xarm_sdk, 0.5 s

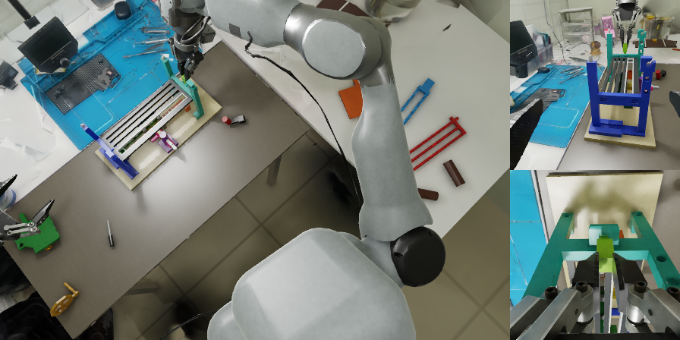R 617 -91 139, -6 25 -97, -98 -20 1, 14. L 526 329 212, 41 -89 -17, -91 -42 0, 100. Camera 98 34 1074, 22 -14 -96, -55 -84 0
right.set_servo_cartesian([617.1, -91.1, 138.9, 179.7, 14.9, -78.4])
right.set_gripper_position(117)
left.set_servo_cartesian([525.7, 329.2, 212.5, 178.7, -80.3, -63.8])
left.set_gripper_position(843)

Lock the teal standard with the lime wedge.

right.set_servo_cartesian([617.0, -89.4, 130.8, 179.8, 15.2, -78.3])
right.set_gripper_position(0)
left.set_servo_cartesian([525.7, 328.9, 212.7, 178.4, -80.3, -63.5])
left.set_gripper_position(850)
